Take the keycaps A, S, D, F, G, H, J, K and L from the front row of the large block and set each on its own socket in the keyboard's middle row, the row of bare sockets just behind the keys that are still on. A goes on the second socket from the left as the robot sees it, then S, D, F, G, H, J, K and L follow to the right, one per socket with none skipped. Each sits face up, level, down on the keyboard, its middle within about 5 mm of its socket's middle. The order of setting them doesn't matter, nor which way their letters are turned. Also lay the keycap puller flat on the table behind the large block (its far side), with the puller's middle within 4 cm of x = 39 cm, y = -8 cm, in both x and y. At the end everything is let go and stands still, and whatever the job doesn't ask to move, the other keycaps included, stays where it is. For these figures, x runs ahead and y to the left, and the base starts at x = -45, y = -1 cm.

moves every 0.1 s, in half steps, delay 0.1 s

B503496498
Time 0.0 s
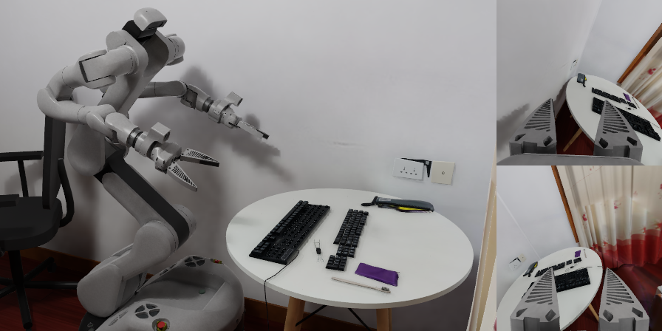C521 R471654636587533463454527416119e338614727 L518662766585541467479470407119e362611809 E500544

B507493495
B510489493
B513486492
B514485492
B515484491
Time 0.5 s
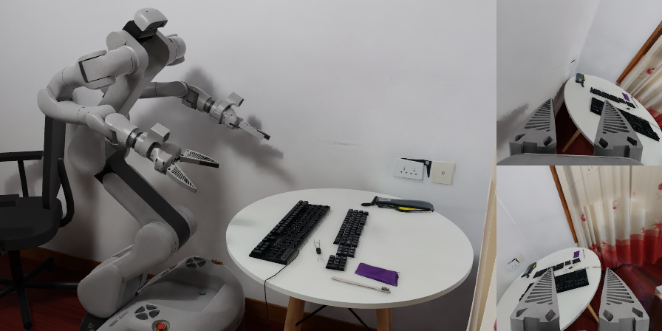C521 R470654633586533462453527416120e339614726 L519661762585541467478470407119e363611807 E500544

B515484491
B515484491
B515484491
B516484491
B516484491
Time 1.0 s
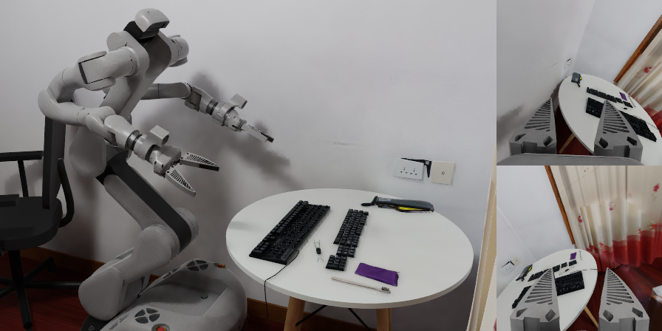C521 R471654626586533460451527417120e341614722 L522662754584541465476470408119e367611803 E500544

B516484491
B516484491
B515484491
B515484491
B515484491
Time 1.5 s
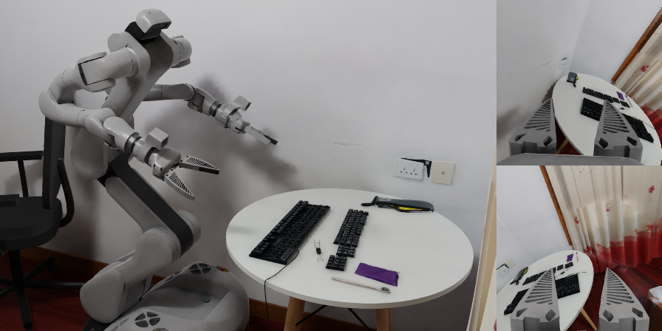C521 R471654619585533458449527418120e343614718 L525662746583541463474470408119e372611798 E500544

B515484491
B516484491
B516484491
B516484491
B516484491
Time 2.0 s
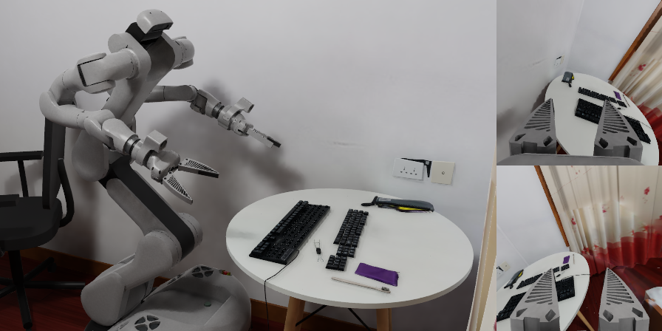C521 R470654612584533456447527420120e345614713 L527662738582541461472470409119e375611793 E500544

B515485491
B515485491
B515485491
B515484491
B516484491
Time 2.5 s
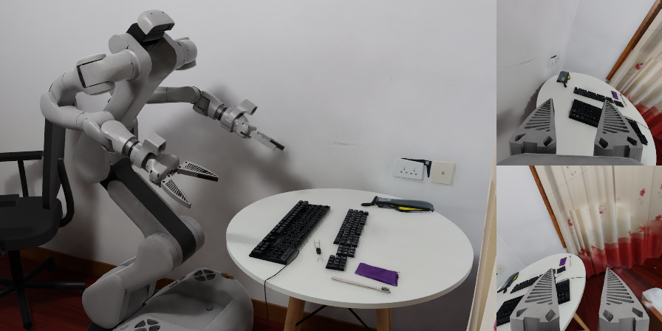C521 R470654605583533454445527421120e347614709 L530662729581541459470470410119e379611788 E500544

B516484491
B516484491
B516484491
B515484491
B515484491
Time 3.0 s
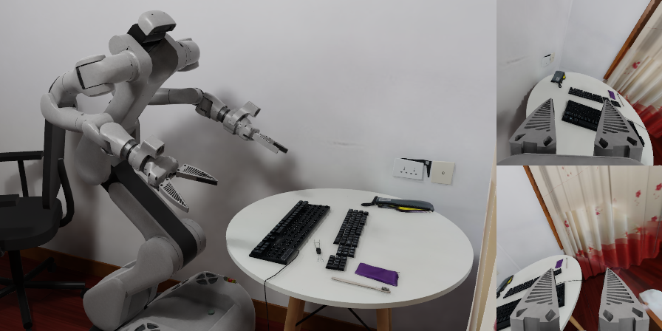C521 R470654598582533452444527422120e349614705 L532662721580541457468470410119e383611783 E500544

B515484491
B515484491
B516484491
B516484491
B516484491
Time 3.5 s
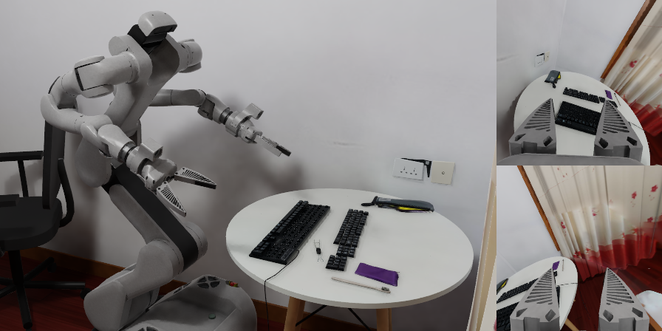C521 R469654591580533451442527423120e351614701 L534662712579541455466470411119e386611778 E500544

B516484491
B516485491
B515485491
B515485491
B515484491
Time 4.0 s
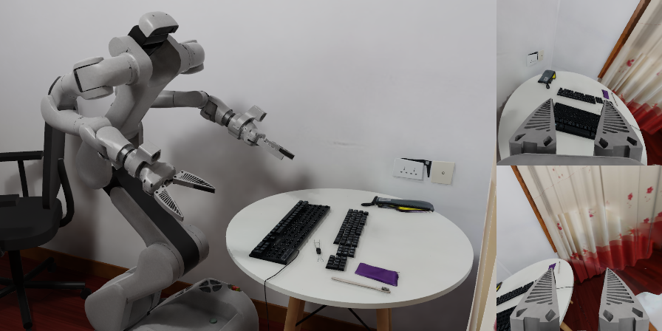C521 R468654584579533449440527425120e353614696 L536662704578541454464470412119e390611773 E500544

B515484491
B516484491
B516484491
B516484491
B516484491
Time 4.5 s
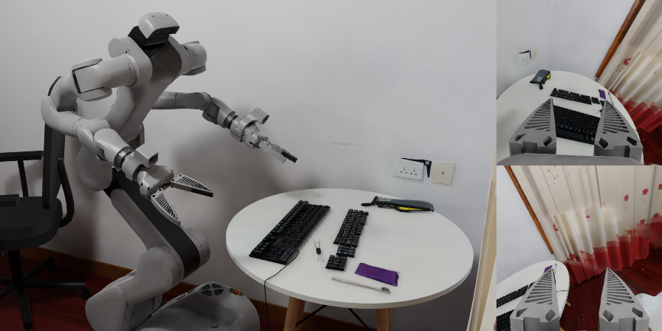C521 R467654577578533447438527426120e354614692 L538662695577541452462470413119e393611768 E500544

B516484491
B516485491
B512488494
B509492496
B505495498
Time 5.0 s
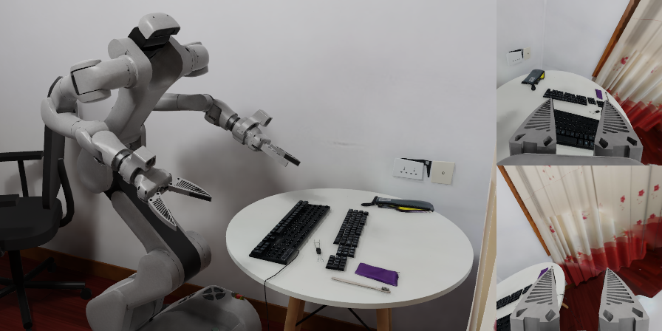C521 R466654570577533445437527427120e356614688 L540662687576541450460470413119e396611763 E500544

hold
hold
L505506497508510502460
L513512494516520502460
L520512480521530503460e598568565
